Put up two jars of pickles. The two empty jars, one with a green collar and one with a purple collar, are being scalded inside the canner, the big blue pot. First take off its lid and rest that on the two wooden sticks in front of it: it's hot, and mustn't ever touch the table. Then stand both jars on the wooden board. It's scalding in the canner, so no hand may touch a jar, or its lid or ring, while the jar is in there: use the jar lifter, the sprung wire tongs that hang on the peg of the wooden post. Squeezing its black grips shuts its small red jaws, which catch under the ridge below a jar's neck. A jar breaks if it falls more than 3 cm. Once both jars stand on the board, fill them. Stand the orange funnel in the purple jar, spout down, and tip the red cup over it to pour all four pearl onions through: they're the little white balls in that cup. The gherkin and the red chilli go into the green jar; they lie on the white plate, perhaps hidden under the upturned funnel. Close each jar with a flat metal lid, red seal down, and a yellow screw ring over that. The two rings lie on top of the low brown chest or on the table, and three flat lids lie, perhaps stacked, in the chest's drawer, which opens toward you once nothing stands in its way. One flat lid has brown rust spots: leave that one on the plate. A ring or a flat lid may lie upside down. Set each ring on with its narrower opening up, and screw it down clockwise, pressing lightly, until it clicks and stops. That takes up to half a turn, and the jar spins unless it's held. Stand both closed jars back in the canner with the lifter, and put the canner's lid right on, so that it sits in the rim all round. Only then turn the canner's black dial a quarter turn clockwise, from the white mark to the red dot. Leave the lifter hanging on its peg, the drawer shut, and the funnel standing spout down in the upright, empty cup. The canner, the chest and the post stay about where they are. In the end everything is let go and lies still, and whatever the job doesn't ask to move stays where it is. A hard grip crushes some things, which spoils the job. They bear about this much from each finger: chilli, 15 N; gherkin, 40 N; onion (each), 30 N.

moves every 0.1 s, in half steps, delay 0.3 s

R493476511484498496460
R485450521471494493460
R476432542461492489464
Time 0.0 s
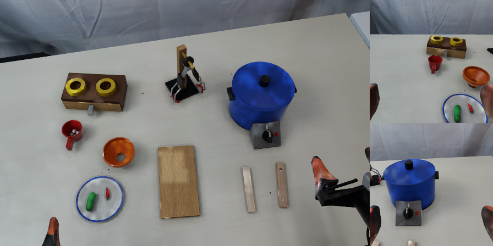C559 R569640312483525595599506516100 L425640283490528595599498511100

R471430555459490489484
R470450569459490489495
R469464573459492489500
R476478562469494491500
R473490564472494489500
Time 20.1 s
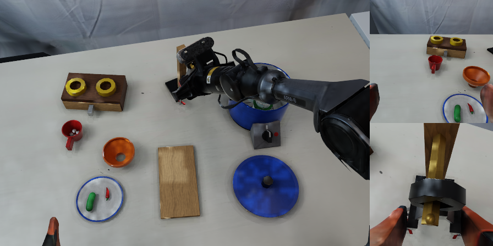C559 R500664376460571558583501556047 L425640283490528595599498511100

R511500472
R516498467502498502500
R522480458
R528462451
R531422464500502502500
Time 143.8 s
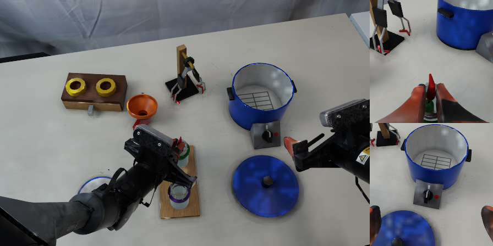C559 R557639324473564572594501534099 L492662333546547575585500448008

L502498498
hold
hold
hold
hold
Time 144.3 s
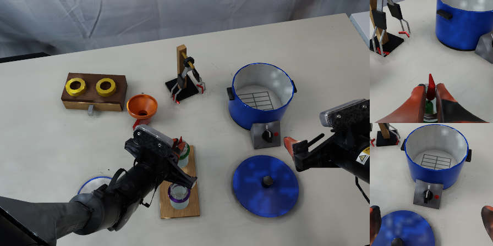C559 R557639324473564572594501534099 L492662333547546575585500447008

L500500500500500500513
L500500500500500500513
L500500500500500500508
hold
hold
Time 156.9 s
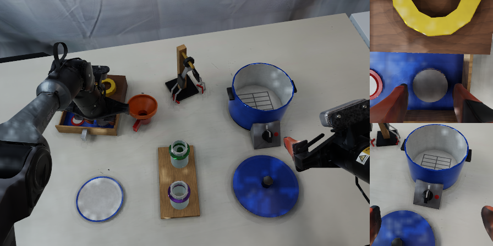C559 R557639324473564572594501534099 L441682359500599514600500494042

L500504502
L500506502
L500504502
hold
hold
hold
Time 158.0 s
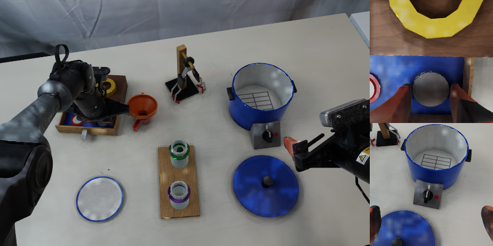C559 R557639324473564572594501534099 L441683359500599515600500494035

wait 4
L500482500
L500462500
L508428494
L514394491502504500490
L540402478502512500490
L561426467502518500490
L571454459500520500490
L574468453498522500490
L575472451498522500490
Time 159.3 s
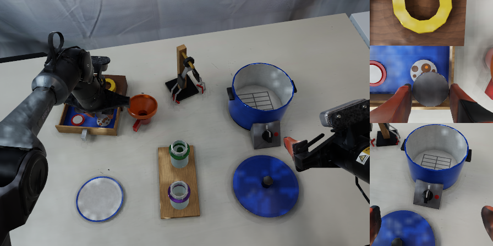C559 R557639324473564572594501534099 L445671358501599516600501491035

L572472453500522500490
L576470454500524500490
L576470454500524500490
L576470456500522498490
L574472453500522498490
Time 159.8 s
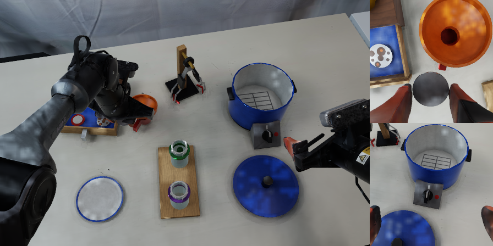C559 R557639324473564572594501534099 L460667349502599515597501476035

L575472451498522500490
L575472451498522500490
L573474451498520500490
L564474455498518498490
L554476461498516498490
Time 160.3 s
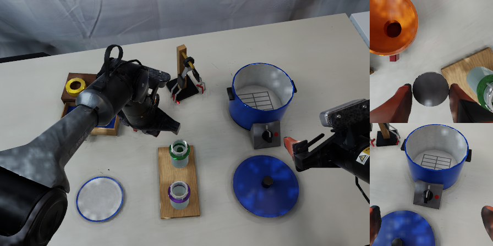C559 R557639324473564572594501534099 L475663342504599515592502461035

L542480467498512500490
L535482471498510500490
L523484479498506500490
L515490487
L508496492498502498490
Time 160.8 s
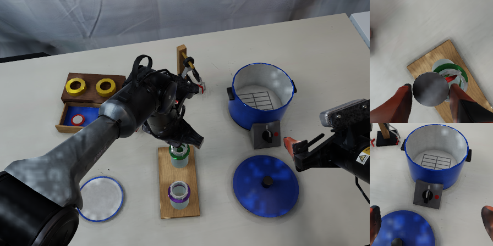C559 R557639324473564572594501534099 L487661335506599515587502450035

L508500494
L506506491
L508510492498502498490
L512512492
L511508496
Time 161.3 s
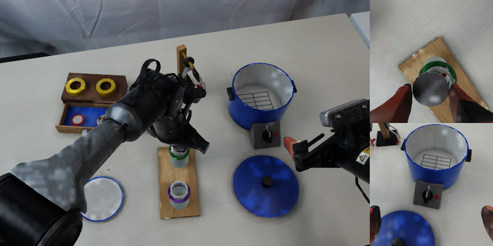C559 R557639324473564572594501534099 L489661333506599514585502448035

L509504496
L507504497
L505502497
L505502497
L505502497
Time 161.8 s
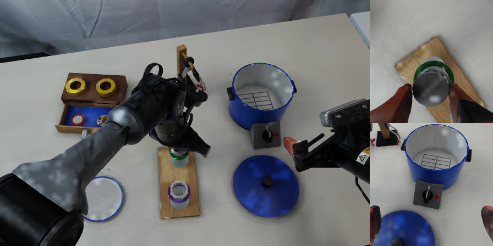C559 R557639324473564572594501534099 L490663332507599514585502447035

L505502497
hold
hold
hold
hold
L500504500
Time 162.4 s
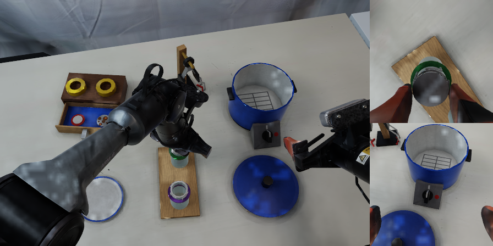C559 R557639324473564572594501534099 L491663332507599513585501447035

L500506498
L500506498
hold
L500504500
L500504500
L500506500
L500506500
L500504500
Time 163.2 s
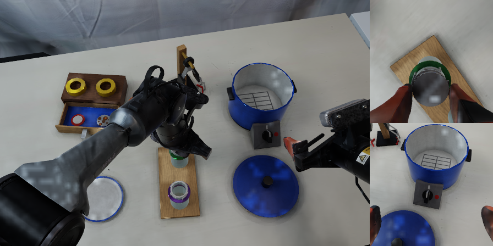C559 R557639324473564572594501534099 L491664331507599513585501447035

hold
hold
hold
L500502500500500500516
L500502500500500500516
L500502500500500500511
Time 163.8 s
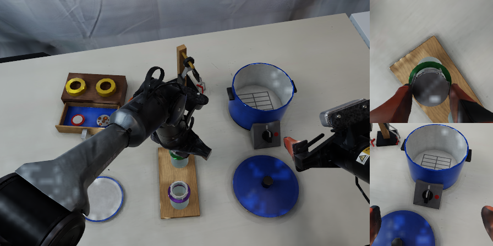C559 R557639324473564572594501534099 L491665331508599513585501447035

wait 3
L500482500
L500466500
L477458513500494500500
L451452528500486500500
L442456528500484500500
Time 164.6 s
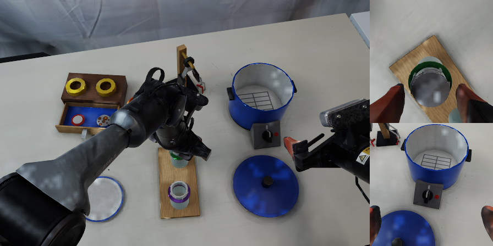C559 R557639324473564572594501534099 L491665332508599514585501447049

L430468536500482500493
L428482539502480500493
L421490542502478500500
L417500543502478500500
L416508547502478500500
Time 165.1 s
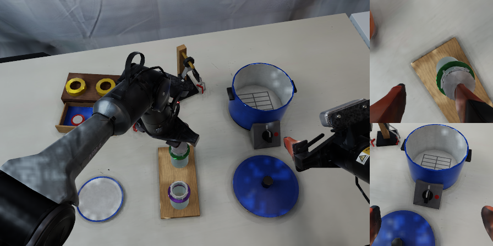C559 R557639324473564572594501534099 L481661337506599513590500456043

L418514547502478500500
L421522550502478500500
L423526550502478500500
L423528550504478501500
L423530548504478501500
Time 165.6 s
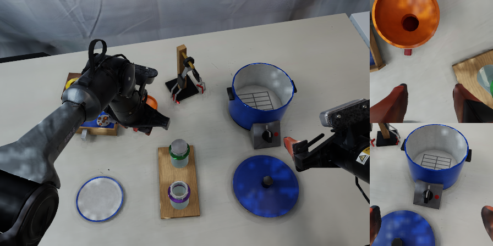C559 R557639324473564572594501534099 L467663344504599513595500469043

L426528547504480501500
L431524544504480501500
L445518537503484503500
L456518531503488503500
L468518525504490501500
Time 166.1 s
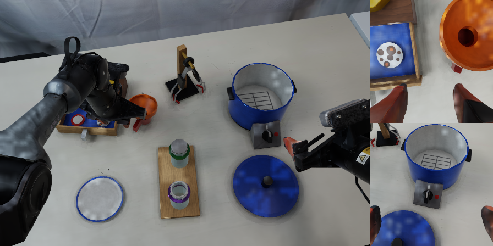C559 R557639324473564572594501534099 L452671351503599513598500482043

L472516524504492501500
L473514521504492501500
L477508519503492503500
L480506518503494503500
L480506518504494501500
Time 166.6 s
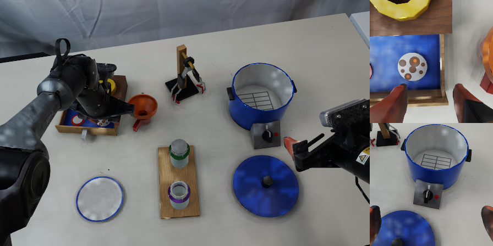C559 R557639324473564572594501534099 L446676355502599514599500489043

L480506518504494501500
L478506517504494501500
L482500514
L487496511
L490492510
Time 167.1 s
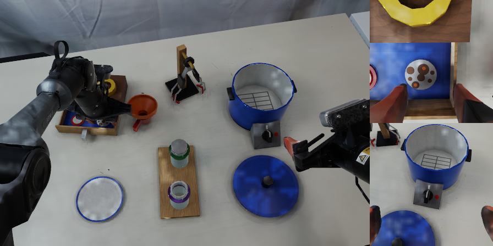C559 R557639324473564572594501534099 L443679357501599514600500491043

L490492510
L490492510
L490492508
L492494506
L495496505
L497496503
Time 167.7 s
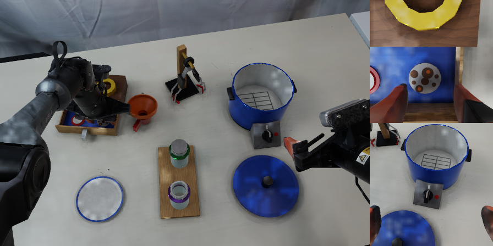C559 R557639324473564572594501534099 L442680358501599515600500492043

hold
hold
hold
L498508502
L497516503
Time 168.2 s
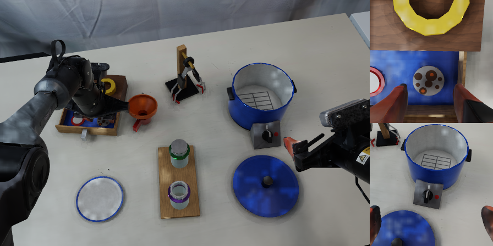C559 R557639324473564572594501534099 L442679359501599516600500493043

L497520503
L497520503
L499520504
L500520502
L500520502
L500514502
L500510500
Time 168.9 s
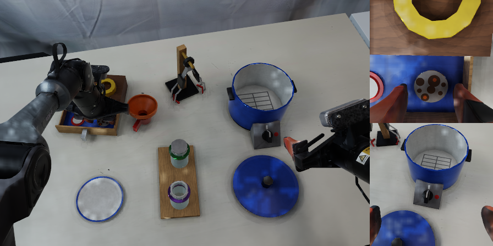C559 R557639324473564572594501534099 L441682360500599516600501494043

L500506498
L502504498
L502504498
hold
hold
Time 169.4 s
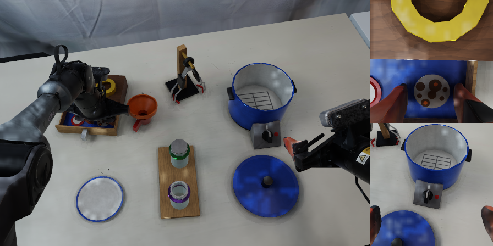C559 R557639324473564572594501534099 L441684360500599516600501494043

hold
hold
hold
L500502498498500502482
L500502498498500502482
L500500498500500500491
L498500500500500500491
L498500500498500500491
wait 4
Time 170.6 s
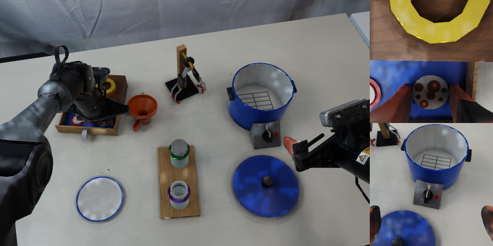C559 R557639324473564572594501534099 L441684360500599516600501494035

L500482498
L500464498
L503432488
L503404476502502500490
L506420454504504501490
L507456432504506501490
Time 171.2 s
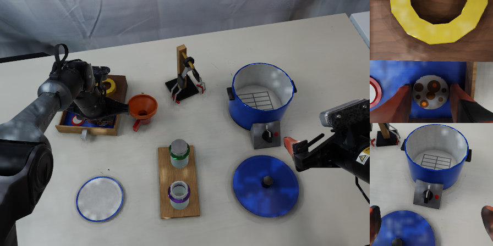C559 R557639324473564572594501534099 L441683360500599514600501493035

L508492418502506500490
L510506418504508501490
L513504423506508499490
L512502427506508499490
L512502427506506499490
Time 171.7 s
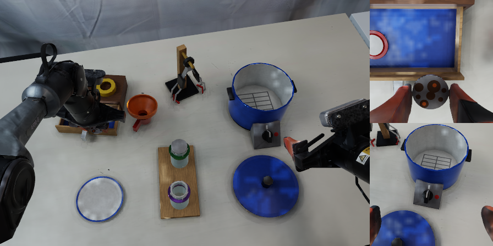C559 R557639324473564572594501534099 L441674347500599512600501491035

L513504425507506497490
L513504425509506498490
L513506425509506498490
L515506425507506497490
L514506429507506497490
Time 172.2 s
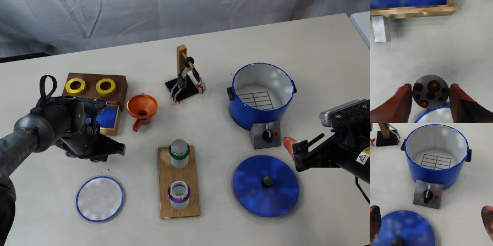C559 R557639324473564572594501534099 L442677330500599512599502486035

L511500453507504497490
L510506465507502497490
L508510473507502497490
L508514473505502497490
L508512475505500497490
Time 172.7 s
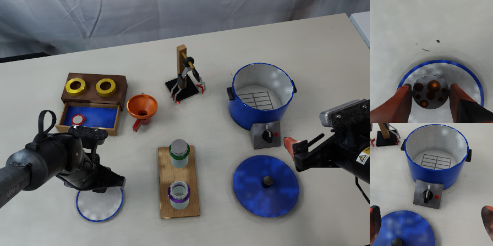C559 R557639324473564572594501534099 L444679315501599512598502481035

L508508481507500497490
L507506485507500497490
L506502493507500497490
L504504499
L506506501
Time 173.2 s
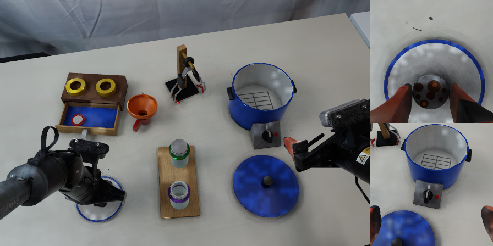C559 R557639324473564572594501534099 L445683309501599513598501480035

L506510501
L504512501
L502510498
L502508498
L502506498
